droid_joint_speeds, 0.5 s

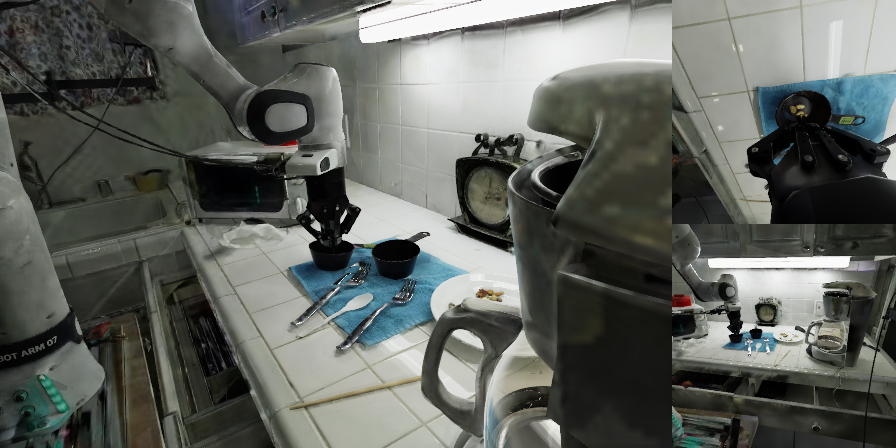R joints 11 5 -19 -134 -1 139 94, 508 -73 43, 0 -3 -100, 98 -18 0, 6. Camera 162 -696 374, 47 81 -36, 85 -52 -7

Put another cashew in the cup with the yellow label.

[0.00, 0.03, 0.00, 0.00, 0.01, 0.03, -0.01, 0.79]
